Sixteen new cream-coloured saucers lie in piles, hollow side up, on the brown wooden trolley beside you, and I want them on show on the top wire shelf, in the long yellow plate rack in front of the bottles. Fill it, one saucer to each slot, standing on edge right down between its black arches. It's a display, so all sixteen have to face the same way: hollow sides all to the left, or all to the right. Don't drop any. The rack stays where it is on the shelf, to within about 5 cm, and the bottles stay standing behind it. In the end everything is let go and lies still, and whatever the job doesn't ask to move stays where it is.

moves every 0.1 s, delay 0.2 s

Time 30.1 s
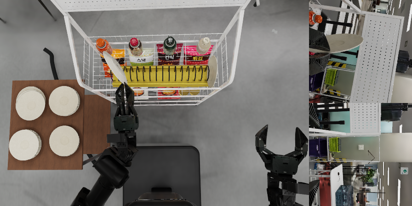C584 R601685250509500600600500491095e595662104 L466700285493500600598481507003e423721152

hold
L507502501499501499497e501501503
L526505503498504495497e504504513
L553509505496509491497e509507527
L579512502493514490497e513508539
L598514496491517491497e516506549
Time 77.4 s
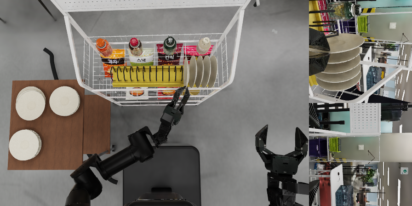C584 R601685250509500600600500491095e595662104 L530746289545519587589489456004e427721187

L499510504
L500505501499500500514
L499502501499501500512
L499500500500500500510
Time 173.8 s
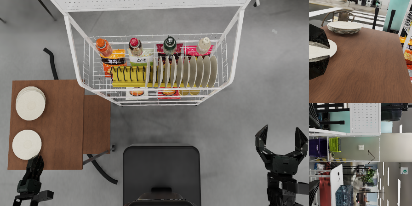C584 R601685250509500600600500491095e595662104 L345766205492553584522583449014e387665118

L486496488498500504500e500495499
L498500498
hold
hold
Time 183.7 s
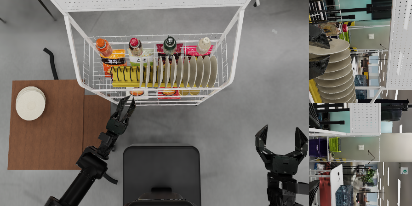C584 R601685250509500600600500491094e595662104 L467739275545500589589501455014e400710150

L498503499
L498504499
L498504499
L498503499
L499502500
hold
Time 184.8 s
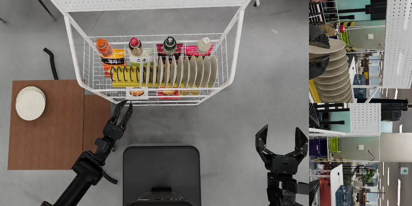C584 R601685250509500600600500491094e595662104 L466735272545500589589500455014e395705146

L448529497499495518500e491487487
L432535495498494523500e489482484
L419537491498494527500e488479482
L407537486497495530500e487476482
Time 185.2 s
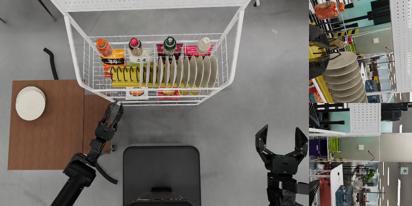C584 R601685250509500600600500491094e595662104 L450744271540509591590517460014e393701142

L398535481496495533500e486472482
L391528477495495535500e485469484
L388520474494496535500e486467486
L388510473493498535500e486467488
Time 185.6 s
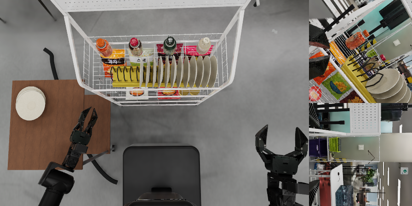C584 R601685250509500600600500491094e595662104 L412757264525528593576553464014e387691135

L392501472492499534500e487467491
L399491474492499532500e489468493
L410485477493499528500e490471495
L423482481494500524500e492475498
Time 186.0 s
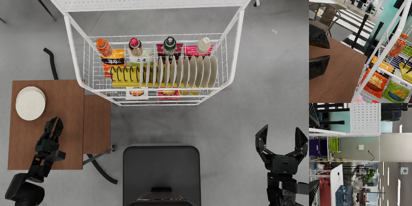C584 R601685250509500600600500491094e595662104 L369760253505545589544579458014e382678131

L437482484494500520500e493479499
L454485489495500515500e495484500
L473491493497500509500e497491500
L489497496499500504500e499496500
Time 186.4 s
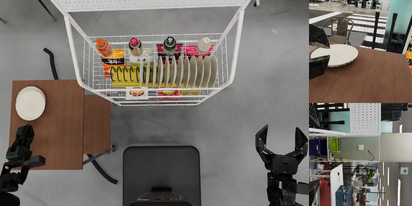C584 R601685250509500600600500491094e595662104 L340753245489552585517585451014e379669130

L497500498
hold
hold
hold
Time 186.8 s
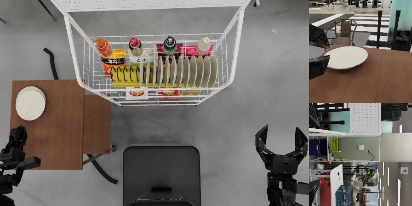C584 R601685250509500600600500491094e595662104 L335751244486552584513585449014e378667130

L502510501
L503518501
L505525502
L504527504
L503527508
L501526510501500500500
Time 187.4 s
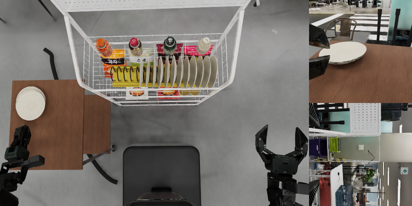C584 R601685250509500600600500491094e595662104 L337758245486552584512585449014e377670133

L499518512
L498513512
L497506516
L497504517
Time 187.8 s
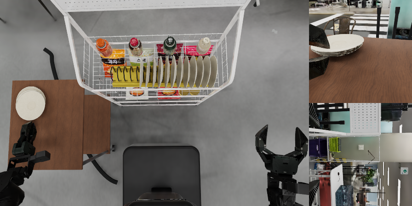C584 R601685250509500600600500491094e595662104 L337767249486551585512586450014e376674140

L497501513
L497500509
L498500504499499499486
L499500502500500499486
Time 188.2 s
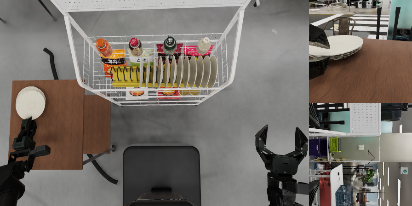C584 R601685250509500600600500491094e595662104 L336768255486551585512586450014e375676145

L500499501501500500491
hold
hold
L501499502
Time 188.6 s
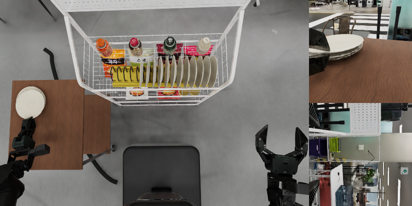C584 R601685250509500600600500491094e595662104 L336768255486552584513585450003e374676146

L504490495
L508481488
L514472476500500494497
L519466469501501488497
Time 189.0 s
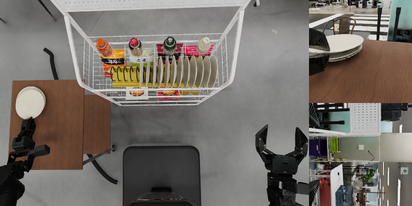C584 R601685250509500600600500491094e595662104 L337766254486551585513586450003e375675143

L520464466502501484497
L520465465502501483497
L520465465503501484497
L520466464502500484497
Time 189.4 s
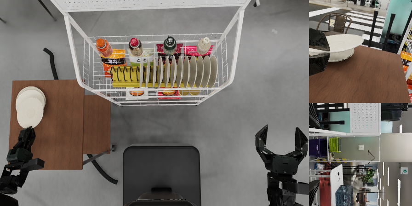C584 R601685250509500600600500491094e595662104 L345753241497552586528583451003e379667129

L511481479501500490497
L502494494
hold
hold
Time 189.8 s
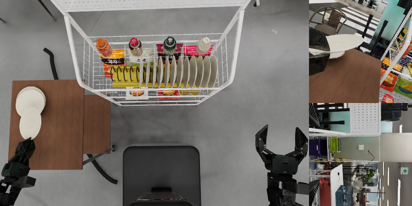C584 R601685250509500600600500491094e595662104 L352743231506549587542578453003e384662120

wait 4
L505501501e500501500
L517506504501501496497e501504500
L535512507503502492497e501509502
L551515511504503487497e501514503
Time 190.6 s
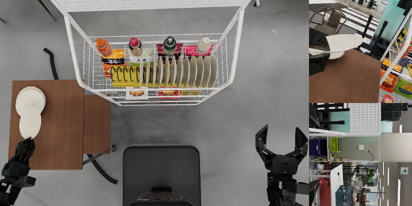C584 R601685250509500600600500491094e595662104 L353743231506548587543578454003e384663120

L567516514505503484497e502517504
L579514515506504481497e502520505
L589511514505504478497e502522507
L594505513505504476497e503523508
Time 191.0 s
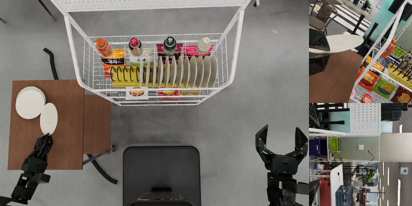C584 R601685250509500600600500491094e595662104 L374749236517540590556572458003e384668122

L598498510505504475497e503523509
L598492507505503474497e503523510
L595486503503503474497e504522511
L589481498502503475497e504520511
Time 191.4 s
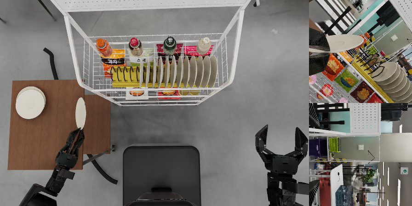C584 R601685250509500600600500491094e595662104 L411751242532524592575553460003e386677125

L580478495501503476497e503518511
L572477493500503477497e503517511
L562476492499502480497e503514510
L552478490498502483497e502511508
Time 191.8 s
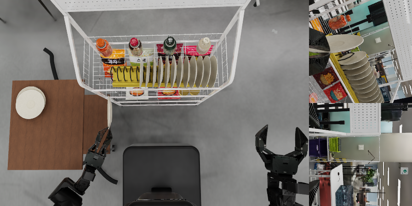C584 R601685250509500600600500491094e595662104 L444744242540509591588525460003e387685129

L541482491498502486497e502508507
L529486493498502490497e501506505
L518490495499502494497e501503503
L508494497e500501501
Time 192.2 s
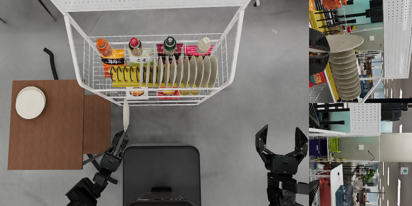C584 R601685250509500600600500491094e595662104 L463736239542502591591504458003e388689133

L503497499
L502497500
L502498500
L502498500
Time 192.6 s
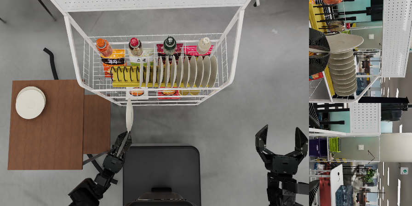C584 R601685250509500600600500491094e595662104 L466735239543501590590501457003e388690133

L502498499
L502498499
L502498499
L501499499
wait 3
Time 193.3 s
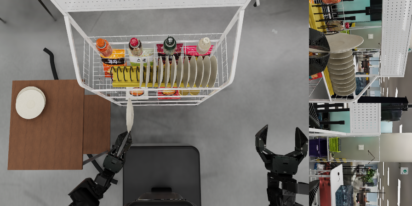C584 R601685250509500600600500491094e595662104 L466734238543501590590501457003e388690134

L500502510
L501503520
L500504531
L500505535
L499504531
L500504531
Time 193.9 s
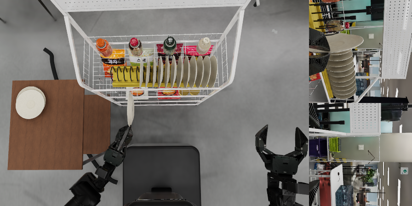C584 R601685250509500600600500491094e595662104 L466736247544501590590500456003e389694137

L501507534
L500505531
L499506531
L500509534
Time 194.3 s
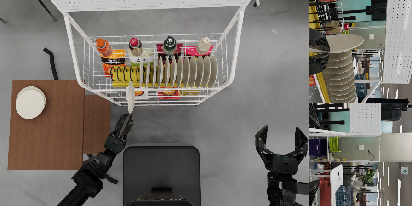C584 R601685250509500600600500491094e595662104 L467738259544501590590500456003e392701143

L499507531
L500509530
L500513533
L499512530
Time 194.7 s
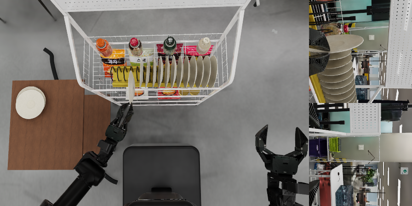C584 R601685250509500600600500491094e595662104 L467740271544501590590501456003e396707149

L498515529
L499520530
L498517527
L498515519
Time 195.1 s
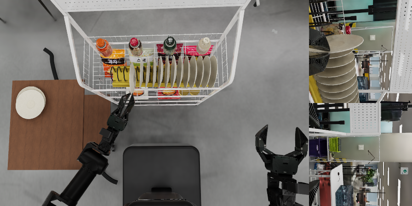C584 R601685250509500600600500491094e595662104 L467746283544501590590501456003e401713157

L499515514
L499513509
L499509506
L499504503501499500514
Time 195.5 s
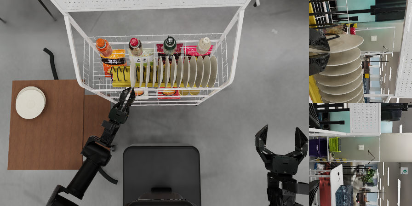C584 R601685250509500600600500491094e595662104 L467752290544501590590500456003e407717163

L500501502501499500512
L499502500500500501510
L498503499
L495496491
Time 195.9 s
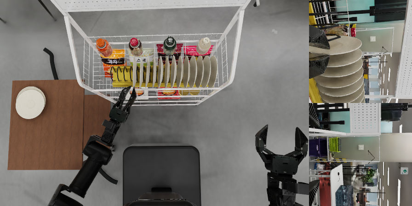C584 R601685250509500600600500491094e595662104 L467753291543499590590501457012e408717163

L494489483
L494477476
L497465473
L499457473
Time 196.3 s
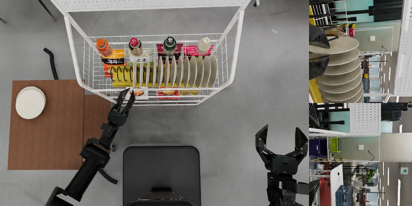C584 R601685250509500600600500491094e595662104 L465749286543500590590502457014e404714160

L501456474
L502456475
L502456476
L501474486
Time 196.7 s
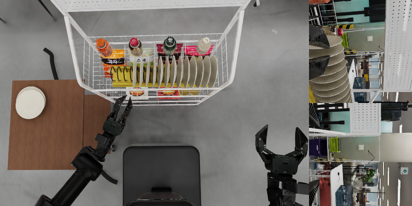C584 R601685250509500600600500491094e595662104 L465733275543500590590502457014e393705152

L501493495
L499504500
L498504500
L498503500
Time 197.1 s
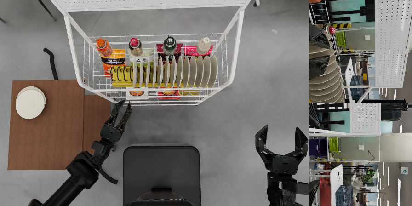C584 R601685250509500600600500491094e595662104 L466723271544499590590502456014e387698149

L499503500
L499502501
hold
hold
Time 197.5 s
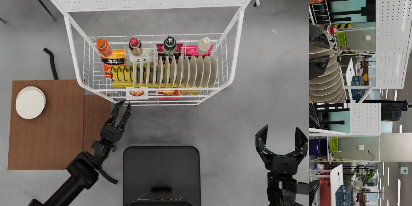C584 R601685250509500600600500491094e595662104 L466724271544500590590502456014e387698149

hold
L495505500499499502500e500499498
L481519500498497508500e497495494
L462538498496495516500e494488488
L440555495494493525500e491482484
L419564490492492532500e489476481
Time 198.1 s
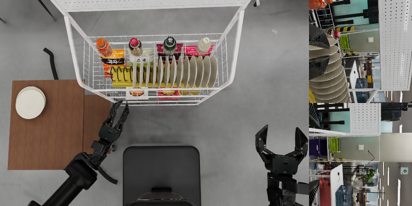C584 R601685250509500600600500491094e595662104 L460729271541505591591508459014e386696147

L400566484491492536500e488471481
L384560478490492540500e487467483
L372549473489492542500e486464485
L368532470489493542500e487462489
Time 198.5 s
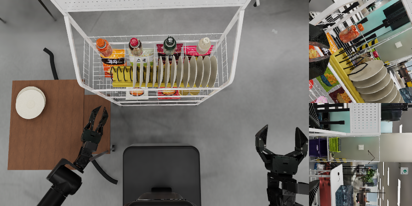C584 R601685250509500600600500491094e595662104 L426754265522531592582545465014e382686140

L370515471490495541500e488463493
L380498474491496538500e489466497
L394486479493497534500e491470499
L416480485495499528500e493475501
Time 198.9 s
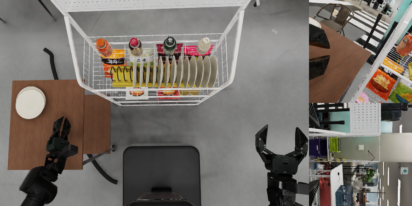C584 R601685250509500600600500491094e595662104 L373765253489549586548579461014e377672136

L438481490496499521500e495482502
L464487494497499513500e497489502
L487495497499500505500e499495501
hold
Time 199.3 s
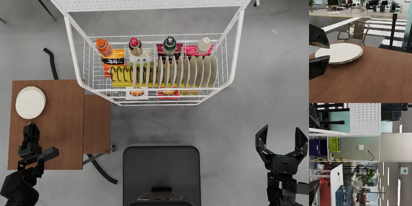C584 R601685250509500600600500491094e595662104 L342758247469548582518588456014e374663136

hold
hold
hold
L499512502
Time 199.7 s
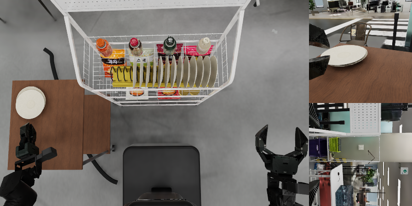C584 R601685250509500600600500491094e595662104 L340757247468547582516588455014e374663137

L498524505499500499500
L496530511499500498500
L494530515499500498500
L493521515
L494512514
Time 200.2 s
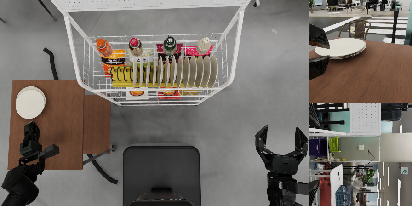C584 R601685250509500600600500491094e595662104 L340766250470549582518587455014e372666145

L494506515
L494503517
L495500513
L497499509
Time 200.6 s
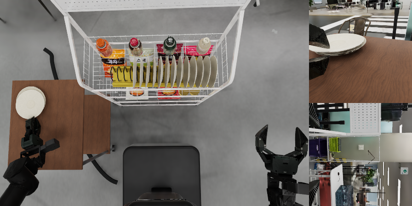C584 R601685250509500600600500491094e595662104 L337771256470549581518587454014e370669153

L499499504500500499486
L500500502500500499486
L499499501500500500491
hold
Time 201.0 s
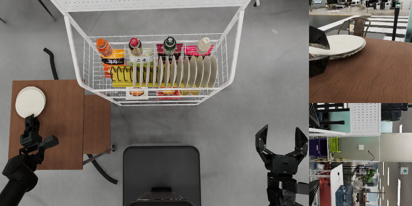C584 R601685250509500600600500491094e595662104 L336771258470550582518587454007e370670155

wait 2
L505490496
L511481491
L525471483502502493497
L532466475503502486497
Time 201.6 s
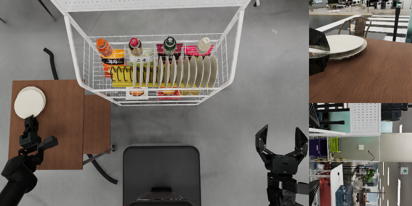C584 R601685250509500600600500491094e595662104 L337769257469550581518587454004e370668152

L532464472504502484497
L535462475505503484497
L535464473505503483497
L534465472504503482497
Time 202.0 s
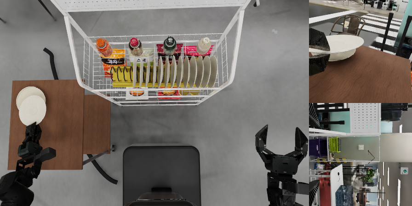C584 R601685250509500600600500491094e595662104 L349756247481551584534583456004e375661134

L534466472504503483497
L535466472504503483497
L536467471504503483497
L535467471504503483497
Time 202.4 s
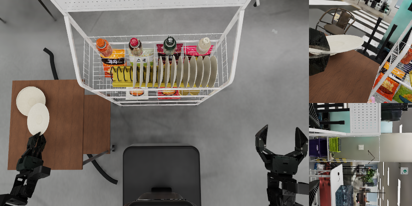C584 R601685250509500600600500491094e595662104 L364743235498549587552575459004e384654119

L521481483502502490497
L506494496
L501498502
L501498501
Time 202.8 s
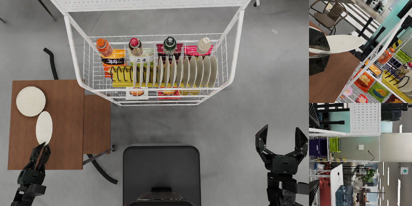C584 R601685250509500600600500491094e595662104 L374734226509545589564566460004e390648112

L501498501
L501498501
L501499501
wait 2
L503501501501500499497e500502500
L510504504502499496497e500508500
L519509507503498492497e500516500
L529511512504498488497e500524501
L539513516506499485497e499530504
